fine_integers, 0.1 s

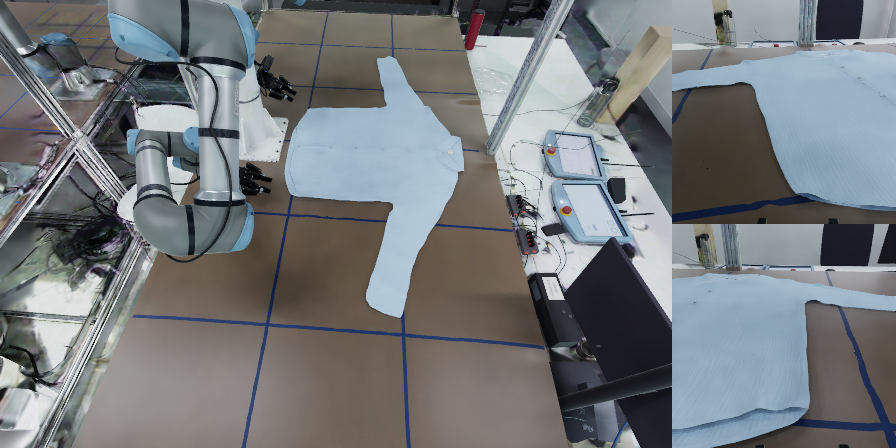R 116 -309 54, 88 7 -46, 8 -100 0, 44. L 129 236 54, 87 -16 -47, -18 -98 0, 44. Camera 418 -1128 993, -4 58 -82, 100 7 0
11571,-30903,5373,-26494,-1022,-16010,4414,12854,23644,5403,26047,-2334,15677,4387

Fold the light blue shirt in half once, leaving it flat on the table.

12338,-30903,5287,-26476,-1031,-16027,4400,13639,23476,5322,26047,-2334,15677,4408
